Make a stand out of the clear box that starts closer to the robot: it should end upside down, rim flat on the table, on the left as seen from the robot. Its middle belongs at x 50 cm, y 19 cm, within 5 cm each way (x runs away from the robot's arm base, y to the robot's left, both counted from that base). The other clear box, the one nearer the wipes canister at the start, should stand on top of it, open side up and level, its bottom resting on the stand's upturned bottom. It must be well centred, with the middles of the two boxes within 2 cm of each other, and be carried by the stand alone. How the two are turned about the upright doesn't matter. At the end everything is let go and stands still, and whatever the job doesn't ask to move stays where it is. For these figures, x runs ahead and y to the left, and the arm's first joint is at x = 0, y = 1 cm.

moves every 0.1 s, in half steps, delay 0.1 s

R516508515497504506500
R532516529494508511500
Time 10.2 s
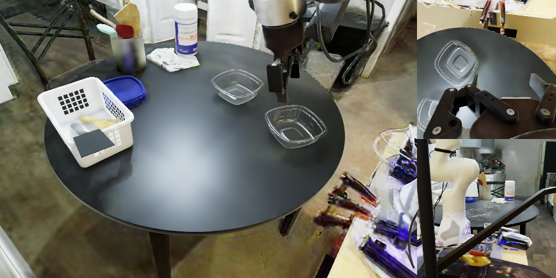C543 R546592385531595501453516413087e634490350

R560532556488516522500
R583540576485520530500
R607550594482526540494
R618554598481528546494
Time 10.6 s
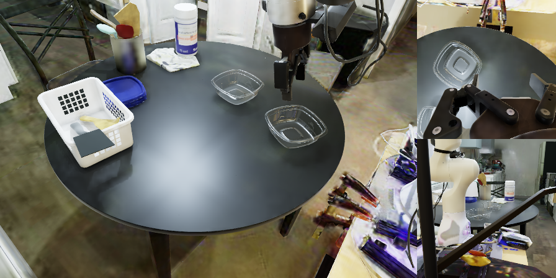C543 R554599396521597491444505418086e639490349

R620560596480532551485
R619562592479534555490
R615566589477536557482
R609570590476538559490
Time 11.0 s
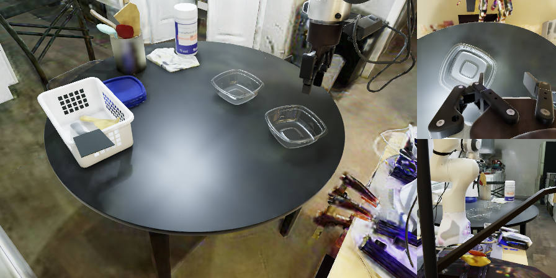C543 R573609412494597477432479430069e648489349

R601574589474540563480
R593578590474542563489
R583582588474544561485
R577588589475544559494
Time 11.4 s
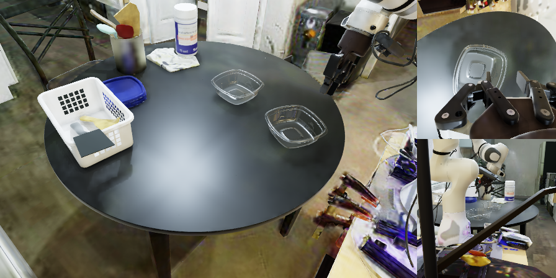C543 R588619424455584468431445453049e648490357

R561584576475540553495
R549576573476534547500
R534566564480524535500
R525560557486518526500
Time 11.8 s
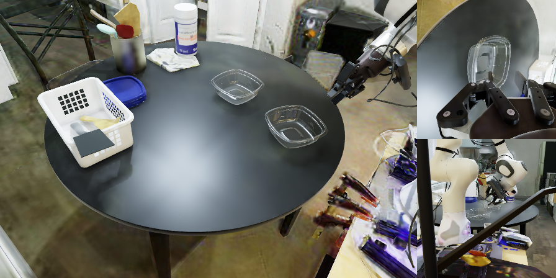C543 R596629431428564471441423475043e638493374

R515548545492508515500
R511538534496504510500
R504520527
R501506522
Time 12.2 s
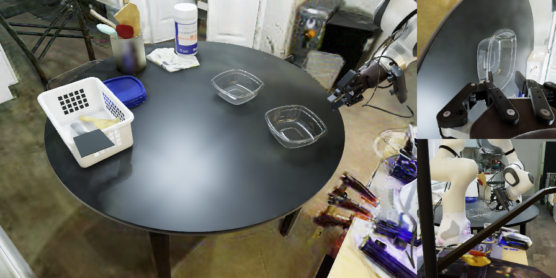C543 R599637435424559472444419481043e630498387

R497498518
R498494516
R498492514
R498494512
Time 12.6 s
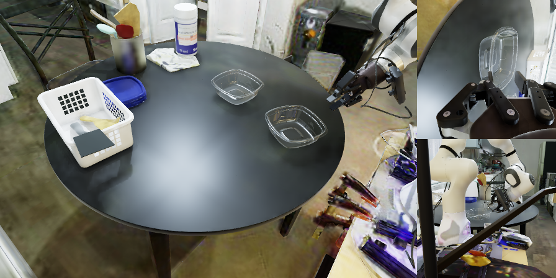C543 R599637436423558472445419481043e629499389

R499498508
hold
hold
hold
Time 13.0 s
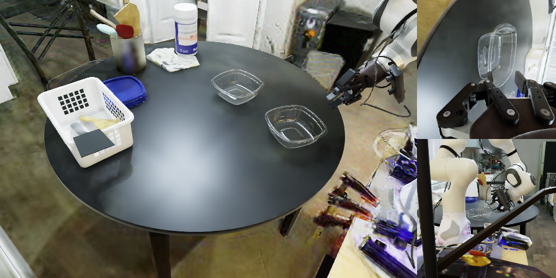C543 R599636437423557473446418480043e629500389

hold
hold
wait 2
R496512497
R494524497
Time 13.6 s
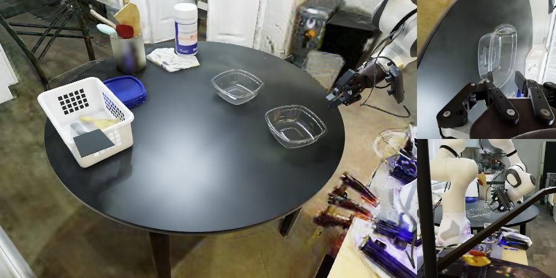C543 R599637437423557473446418480043e628500390

R487540494
R483552491
R479558491
R475560490
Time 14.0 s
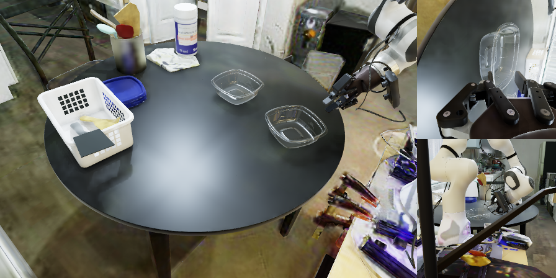C543 R596642436422556473447417481043e625503393

R475554492
R477548492
R483540495
R486532498501498494500
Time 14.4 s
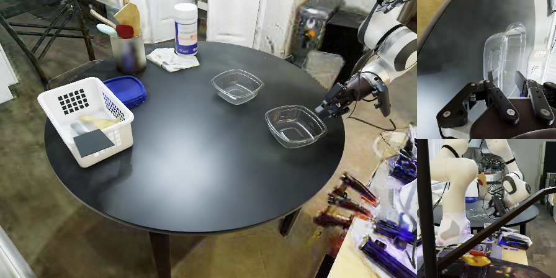C543 R591648434421555472448416482043e621506397

R492526499503500494500
R494522499503500492500
R498518500503500492500
R500516500503500492500
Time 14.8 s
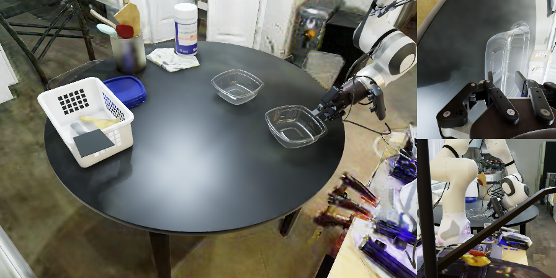C543 R589650434421555472448416482043e620508399

R502512500503500492460
R504512501503500492460
R504512501503498492460
R504512501503498492469
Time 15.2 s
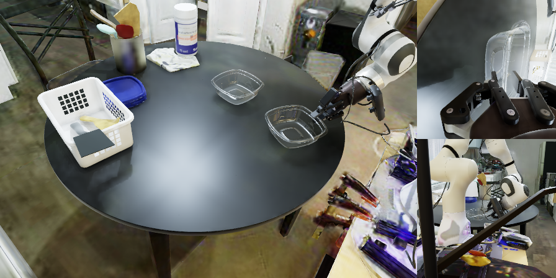C543 R589650434421555472448417481021e620508399

R502510498501498494479
R502506498501500496489
R502504498501500496489
R502504498501500496489
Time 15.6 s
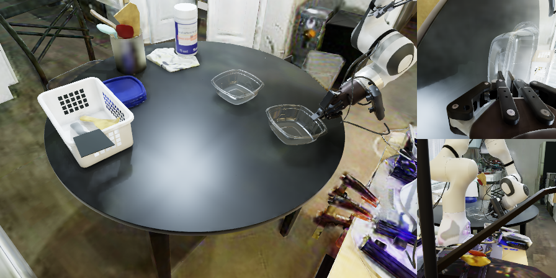C543 R589651434422556472447417480010e619508398

R502504498
R502504498
R503504496
R503504496
R503492496
R503480496
R499456494
R496430489
R493416483
R491412478
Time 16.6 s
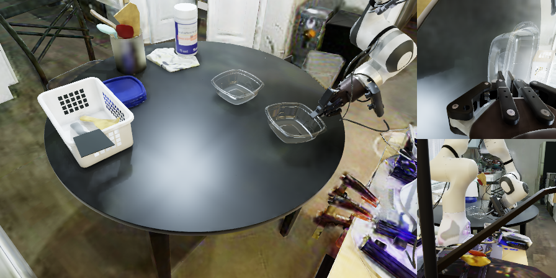C543 R587647435424558472446419479010e621505395

R494424475
R496440473
R500458474
R504470474
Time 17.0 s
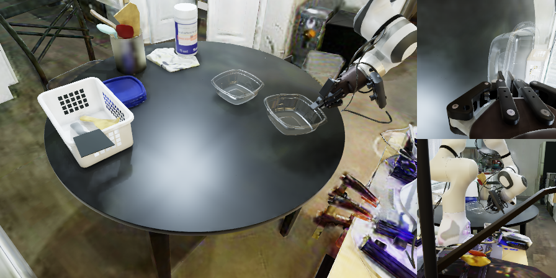C543 R585639434423558473446419479010e625500389

R507478479
R509480481
R509482483
R509482483
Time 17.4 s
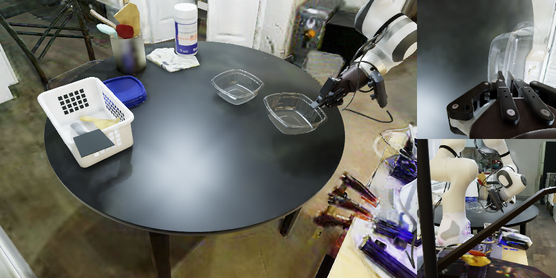C543 R585639433423558473446419479010e626499387

R506482487
R504486490
R501492494
hold
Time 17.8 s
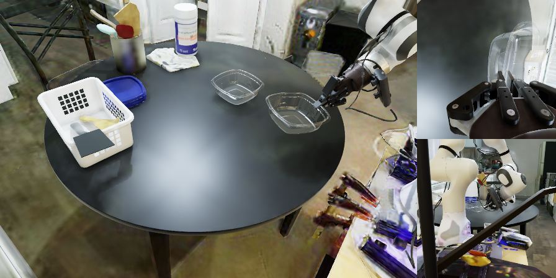C543 R586636432423558472446418480010e628498385

hold
R500504502
R500504502
R502504502
R501504504
R502504502
R502504502
R500504502
R500504502
R500504502
R500504502
R500502502
hold
R499502504
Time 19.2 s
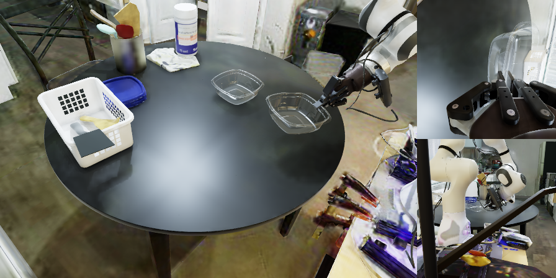C543 R586637431423558472446418481010e628497385

R499500504
hold
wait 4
R483486491490506498490
R468474483481514495490
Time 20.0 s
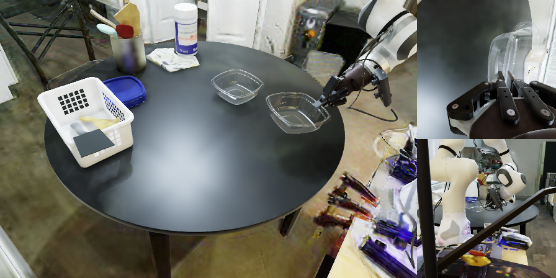C543 R586637432423558472445419481010e628497384

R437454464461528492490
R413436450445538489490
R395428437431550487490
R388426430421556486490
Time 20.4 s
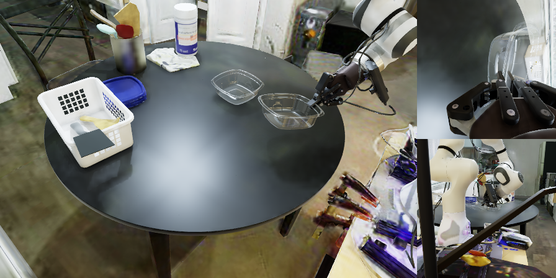C543 R576631427423555469439421510008e628496380

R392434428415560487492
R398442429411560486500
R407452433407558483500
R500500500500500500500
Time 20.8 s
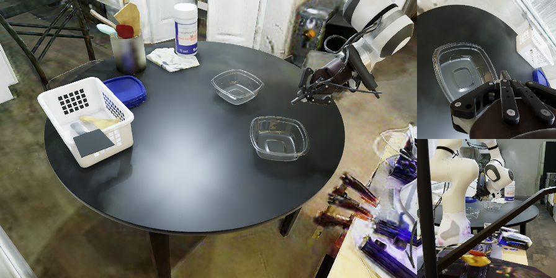C543 R559623418418548468443443559000e630493374

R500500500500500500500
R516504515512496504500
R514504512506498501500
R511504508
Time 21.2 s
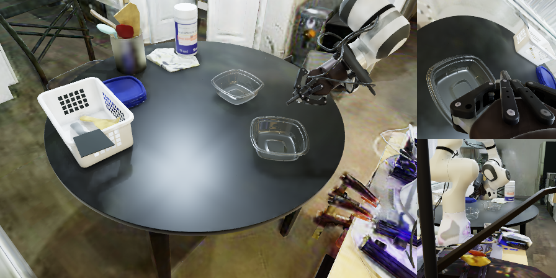C543 R558623418418548467443443560000e630493373

R508502503
R508502503
R508502503
R506504511505490505540
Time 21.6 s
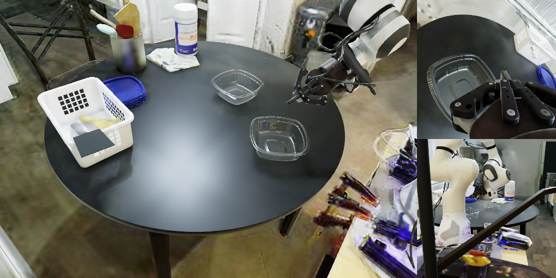C543 R558623418419548467443443559000e629493374

R505508519509480509540
R501512533514462516540
R499516544517448523540
R497526554520436525540
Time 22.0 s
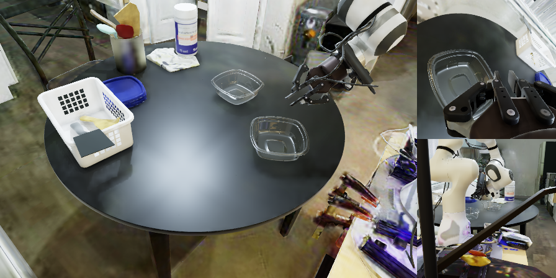C543 R559623421421546459439435545031e625496379

R495534558524428528540
R493538556524424528527
R492538553524420530517
R488536549524420530496
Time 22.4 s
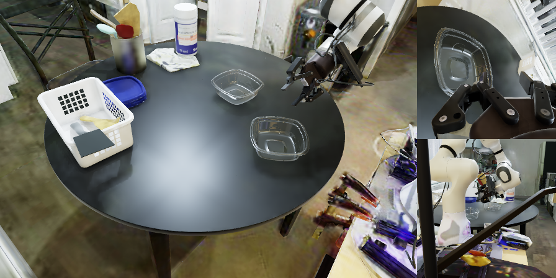C543 R560626429434544439437423512067e616506392

R489532547523418532490
R489528543523418532482
R490524539523418532491
R490522537523420532488
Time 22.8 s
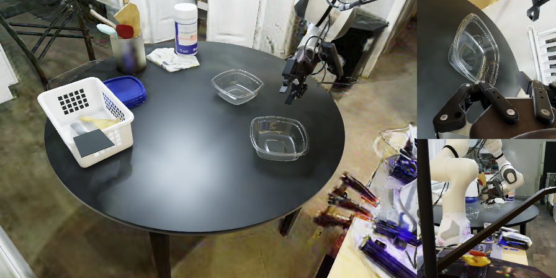C543 R561631435457547423451416476047e608517402

R490520535523420534500
R491516529521426532500
R490514525518432529500
R491508517514444525500
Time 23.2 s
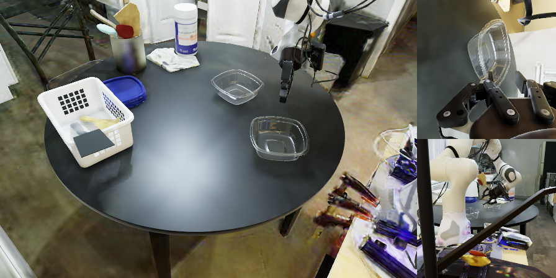C543 R561635439481554418477416450043e604524406

R492504511511452522500
R491504507506468515500
R491504505502478511500
R490502500499486508500
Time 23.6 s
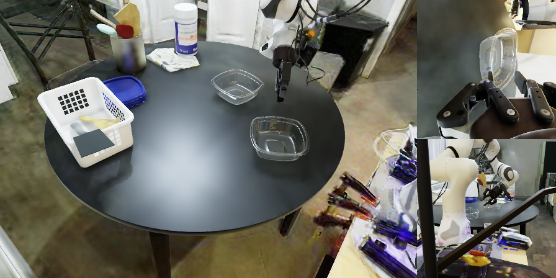C543 R561637442492558419493419442043e602527407

R490498496497492506500
R489496494495494503500
R489492492495496503500
R489490492495496503500
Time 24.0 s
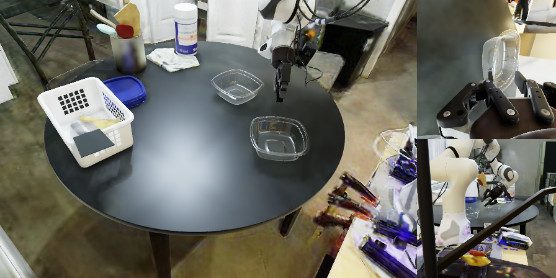C543 R561638442493559419495419442043e602528408

R489490492495496503500
R491492494
R492496497
hold
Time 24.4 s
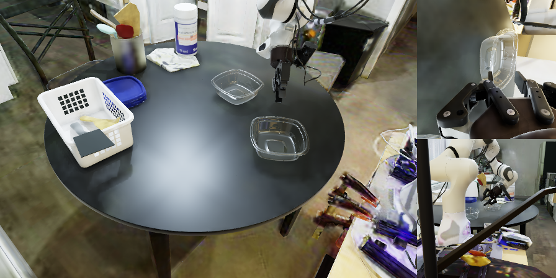C543 R560637441494557418497418443043e601528408

hold
hold
hold
hold
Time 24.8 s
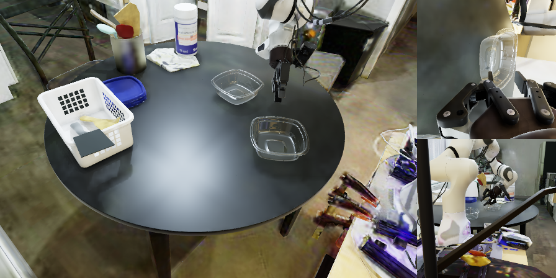C543 R560637441494557418497418443043e601529408

hold
R499510496
R498522489
R495538481500502500500
R492550474
R491558470502506498500
R489558468504506499500
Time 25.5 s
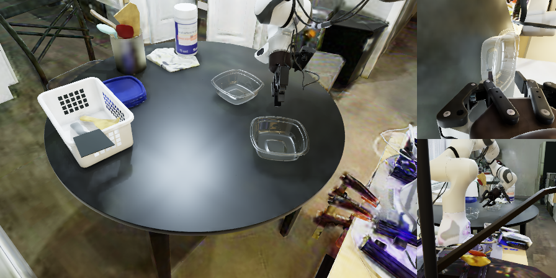C543 R560642439495555417497417445043e600531409

R490544472504508501500
R490536472506508501500
R490528474506508501500
R490524474506506501500
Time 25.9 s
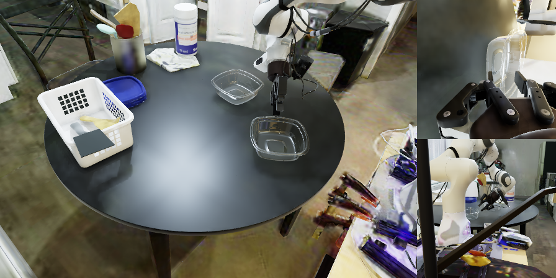C543 R559647436495555417496417445043e599532409

R491518478506506501500
R491518478506506501500
R491516478506506501500
R493516479506506501500
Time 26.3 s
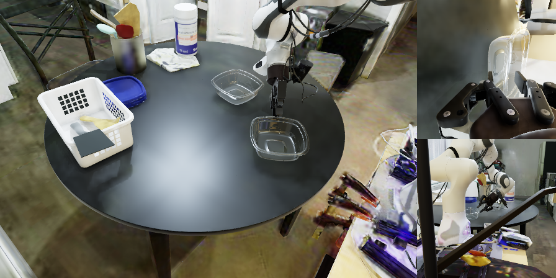C543 R559649434495555417495417445043e599532409

R493514479506506503500
R493514481506506503500
R493510483506506503500
R494508485506506501500
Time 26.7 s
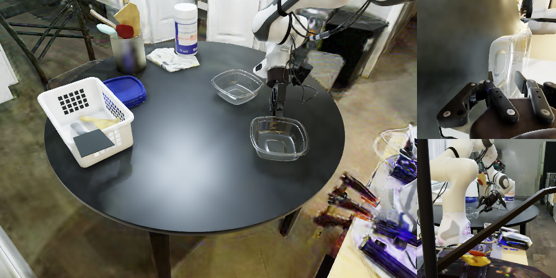C543 R559651432494555417496416445043e598532409

R494506487506504501500
R494506487506504501500
R494506489506504501500
R496506489506506501500
R495506491506506501500
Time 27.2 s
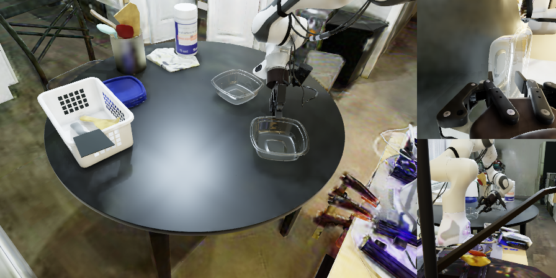C543 R558651432494555417496416445043e598532408

R495504491506506501500
R498502489506504501500
R500496490
R501494494
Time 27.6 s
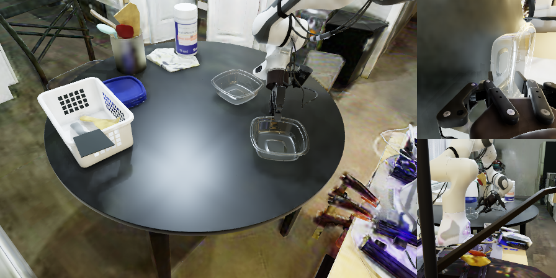C543 R558652431493557418495418443043e598531407

R502494498
R504498503
R504502503
R502504502
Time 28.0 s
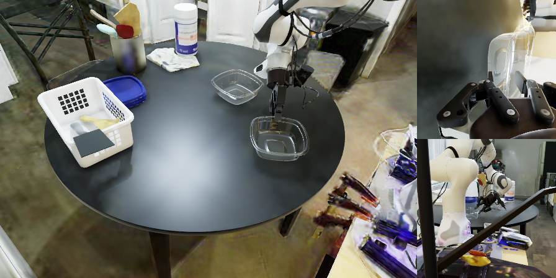C543 R558651430492558419495418443043e598529406

R500504502
hold
hold
R498504502
R500504502
R500504502
R499504504
R500504502
R500504502
R500502502
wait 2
R499500504500500500460
R497500504500500500460
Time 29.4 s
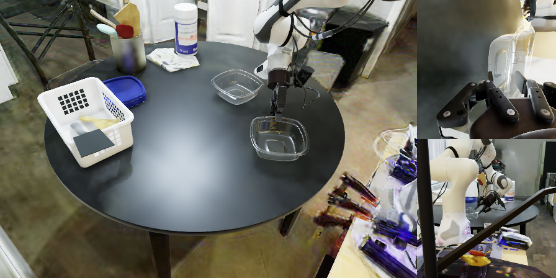C543 R558652430492557419495418443041e598529406

R499500504500500500460
R500500502498500500469
R500500500498500500479
R500500500498500500489
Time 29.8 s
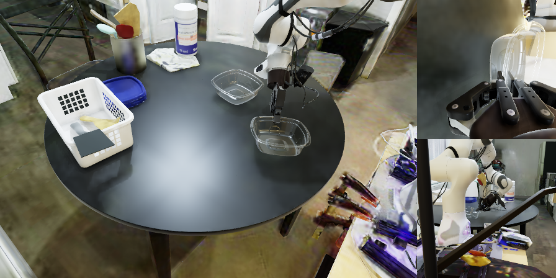C543 R558652431492558419495418442011e598530406

R500498498498500500489
R500498498498500500489
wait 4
R500486498
R500474498
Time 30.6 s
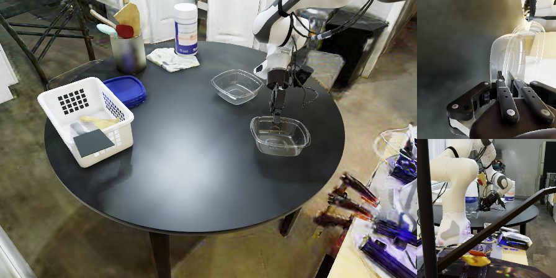C543 R558652431492557418495418443011e598530407

R496448497
R493424495
R489416492
R487416490
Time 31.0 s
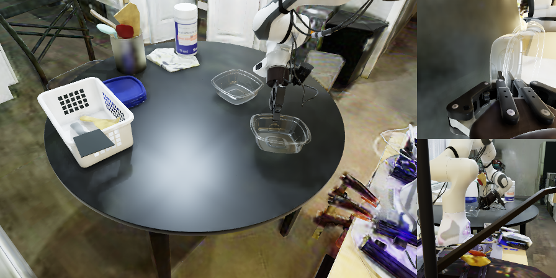C543 R556646431492556418496417444011e599528406

R492432489
R494448485
R499464482
R503474480
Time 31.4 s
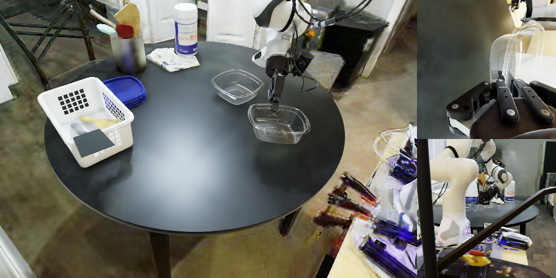C543 R554639431491556418496418444011e600525404

R505480481
R505482483
R507484483
R507484483
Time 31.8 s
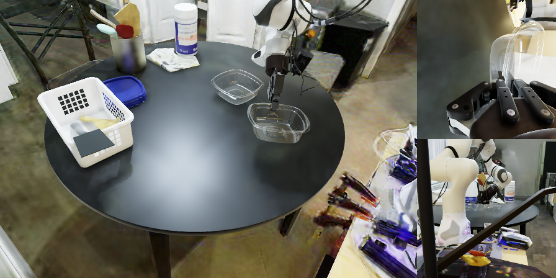C543 R554639431491556418496417444011e600524403

R506484485
R506488489
R505494495
R504500499
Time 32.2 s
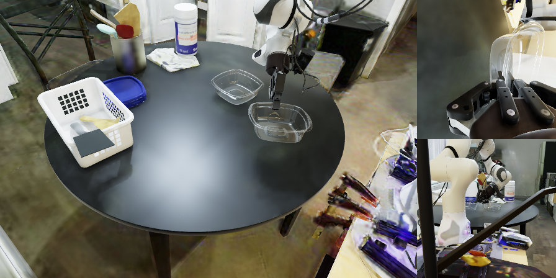C543 R554636429492556418495417444011e601522402

R502506502
R499508504
R499510506
R497508506
